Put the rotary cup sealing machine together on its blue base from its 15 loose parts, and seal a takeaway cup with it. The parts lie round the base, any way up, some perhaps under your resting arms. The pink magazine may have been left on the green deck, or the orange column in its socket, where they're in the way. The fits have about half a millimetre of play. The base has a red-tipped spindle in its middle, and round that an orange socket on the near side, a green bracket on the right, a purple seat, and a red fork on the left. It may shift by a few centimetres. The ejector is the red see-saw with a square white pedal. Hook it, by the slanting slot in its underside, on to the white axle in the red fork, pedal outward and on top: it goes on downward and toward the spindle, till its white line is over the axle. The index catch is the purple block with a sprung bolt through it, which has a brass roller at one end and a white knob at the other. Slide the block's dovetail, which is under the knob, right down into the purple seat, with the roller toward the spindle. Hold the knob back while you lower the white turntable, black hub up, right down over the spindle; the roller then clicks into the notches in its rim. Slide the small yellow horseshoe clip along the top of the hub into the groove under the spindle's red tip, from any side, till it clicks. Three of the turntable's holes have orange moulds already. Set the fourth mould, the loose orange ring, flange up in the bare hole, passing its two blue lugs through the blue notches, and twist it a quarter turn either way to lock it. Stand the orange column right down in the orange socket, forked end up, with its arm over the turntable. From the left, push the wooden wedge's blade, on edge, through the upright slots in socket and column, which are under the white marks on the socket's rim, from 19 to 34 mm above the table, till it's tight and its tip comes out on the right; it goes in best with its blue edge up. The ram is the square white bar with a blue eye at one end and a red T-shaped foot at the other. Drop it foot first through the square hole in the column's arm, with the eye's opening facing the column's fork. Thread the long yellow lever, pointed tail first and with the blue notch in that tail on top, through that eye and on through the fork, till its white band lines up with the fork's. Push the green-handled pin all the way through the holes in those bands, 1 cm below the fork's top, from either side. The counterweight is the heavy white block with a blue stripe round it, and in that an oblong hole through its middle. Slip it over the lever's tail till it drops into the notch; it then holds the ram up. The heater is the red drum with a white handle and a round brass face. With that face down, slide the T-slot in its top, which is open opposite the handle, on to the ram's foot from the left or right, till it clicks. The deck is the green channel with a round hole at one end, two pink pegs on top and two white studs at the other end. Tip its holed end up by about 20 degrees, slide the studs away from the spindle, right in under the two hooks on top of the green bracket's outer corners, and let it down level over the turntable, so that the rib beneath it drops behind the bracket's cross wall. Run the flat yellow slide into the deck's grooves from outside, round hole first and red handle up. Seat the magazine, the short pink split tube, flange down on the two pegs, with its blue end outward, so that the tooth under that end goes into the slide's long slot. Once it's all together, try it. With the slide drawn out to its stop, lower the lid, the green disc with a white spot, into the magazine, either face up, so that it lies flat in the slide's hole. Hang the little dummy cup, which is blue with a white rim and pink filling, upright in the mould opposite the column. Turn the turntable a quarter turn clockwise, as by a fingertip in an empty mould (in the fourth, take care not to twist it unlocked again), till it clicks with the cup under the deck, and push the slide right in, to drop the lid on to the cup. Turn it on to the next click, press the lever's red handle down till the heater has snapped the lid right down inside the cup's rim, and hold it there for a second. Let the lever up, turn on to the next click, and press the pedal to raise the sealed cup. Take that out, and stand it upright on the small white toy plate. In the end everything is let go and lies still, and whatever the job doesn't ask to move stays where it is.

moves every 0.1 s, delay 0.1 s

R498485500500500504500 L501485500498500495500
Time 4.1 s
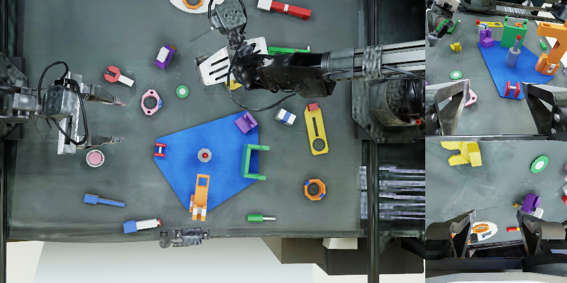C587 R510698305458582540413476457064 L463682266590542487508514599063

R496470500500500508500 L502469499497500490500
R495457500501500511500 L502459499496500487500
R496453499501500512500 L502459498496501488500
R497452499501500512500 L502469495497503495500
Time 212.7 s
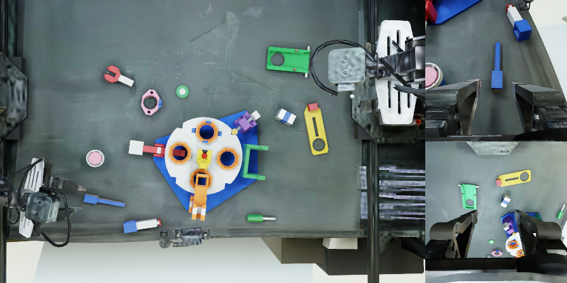C587 R572654279489599501498501400058 L438701226568572484520503598037

L495505501503503501500
L494506501503502501500
L494505501502502501500
L495504500502502500500
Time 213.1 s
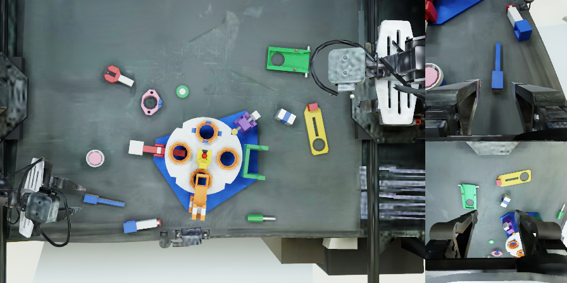C587 R572654279489599501498501400058 L438701226568572484520503598037

L495505500502503501500
L495505499502503501500
L495505499502503501500
L495505500502503501500
L495505500502503501500
L495505500502503501500
L495504500502503500500
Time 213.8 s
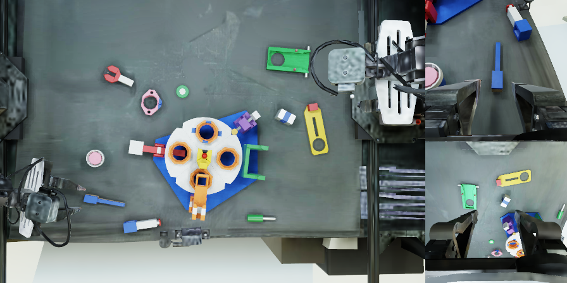C587 R572654279489599501498501400058 L437701226568572484520503598037

L495504500502503500500
L496504501
L496504500
L496504500
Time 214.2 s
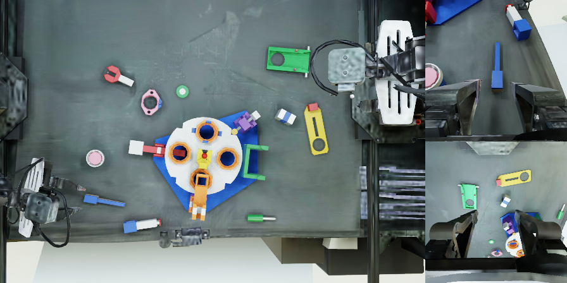C587 R572654279489599501498501400058 L437701226568572484521502598037

L496505501
L496505501
L495504501
L495505501
L495505501
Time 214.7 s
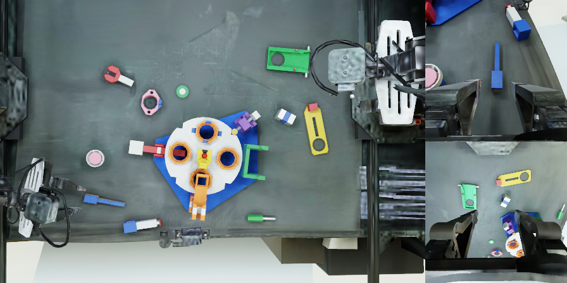C587 R572654279489599501498501400058 L437701226568572484521502598037

L496505501
L496505501
L496505501
L496505501
L496505501
L496503501
L497502500
L498502500
hold
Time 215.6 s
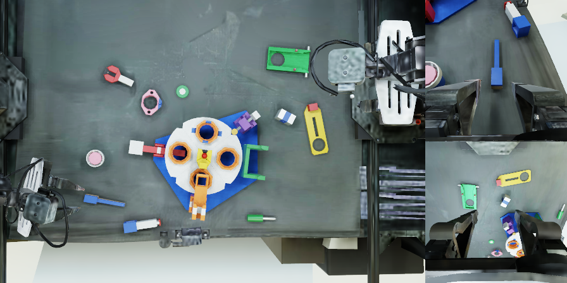C587 R572654279489599501498501400058 L437702226568572483522501597037

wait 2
L504506500
L509510498
L509508499
L511507499
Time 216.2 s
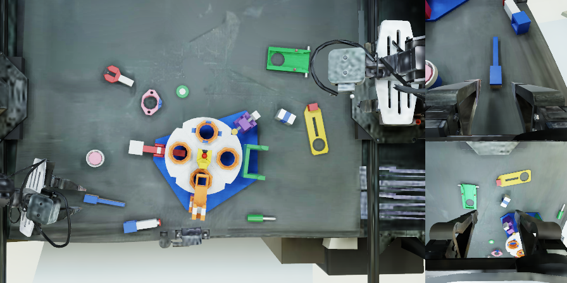C587 R572654279489599501498501400058 L437705226567572484523500597037

L511506497
L512506497
L510503496
L510502496
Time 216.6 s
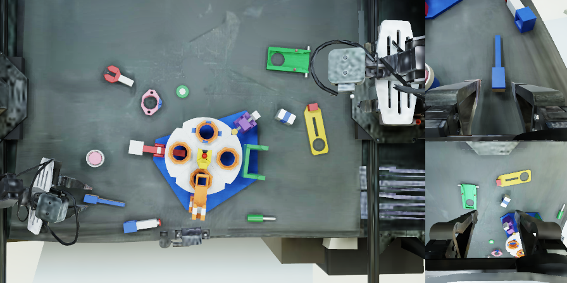C587 R572654279489599501498501400058 L439708226567573484524500597037

L509502496
L510502496
L511503496
L511502496
